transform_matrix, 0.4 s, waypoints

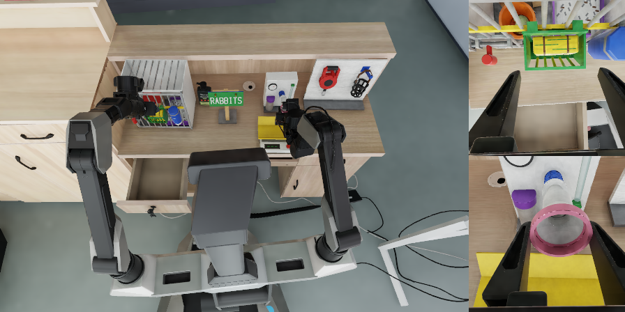R 526 -275 145, 95 -8 -30, -8 -100 0, 46. L 520 259 221, 59 -8 -80, -13 -99 1, 67. Camera -109 -16 997, 46 -3 -89, -10 -100 -2
right matrix: 0.297 -0.081 0.951 0.526 -0.028 -0.997 -0.076 -0.275 0.955 -0.004 -0.298 0.145; gripper: 0.046
left matrix: 0.795 -0.128 0.593 0.520 -0.097 -0.992 -0.083 0.259 0.598 0.008 -0.801 0.221; gripper: 0.067

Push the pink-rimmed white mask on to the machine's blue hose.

right matrix: 0.296 -0.080 0.952 0.537 -0.029 -0.997 -0.075 -0.276 0.955 -0.005 -0.297 0.141; gripper: 0.000
left matrix: 0.794 -0.128 0.594 0.520 -0.097 -0.992 -0.084 0.259 0.600 0.009 -0.800 0.221
